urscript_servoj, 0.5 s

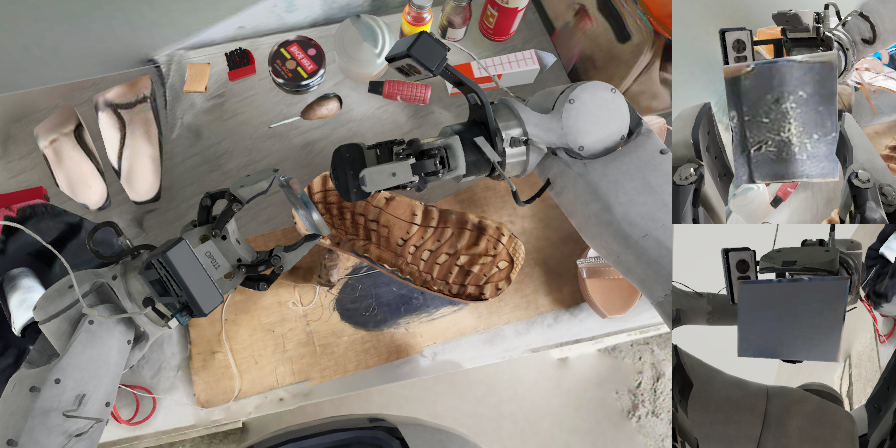R joints -61 -57 52 -69 44 -32 80, 400 -45 241, -12 98 15, 39 18 -90, 107. L joints 86 -70 -59 -83 105 -26 52, 381 4 239, 27 -91 31, -82 -38 -43, 65. Camera 166 3 956, 26 -5 -96, -17 -99 0
servoj([-1.0711, -1.0025, 0.9112, -1.2093, 0.7594, -0.5633, 1.3885]) # right
rq_move(39) # right
servoj([1.4943, -1.2144, -1.0255, -1.4537, 1.8407, -0.4455, 0.9078]) # left
rq_move(123) # left

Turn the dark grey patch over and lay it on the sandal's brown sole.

servoj([-1.0475, -0.9810, 0.8368, -1.2209, 0.7850, -0.5734, 1.3338]) # right
servoj([1.4950, -1.2166, -1.0247, -1.4598, 1.8400, -0.4460, 0.8991]) # left
rq_move(204) # left
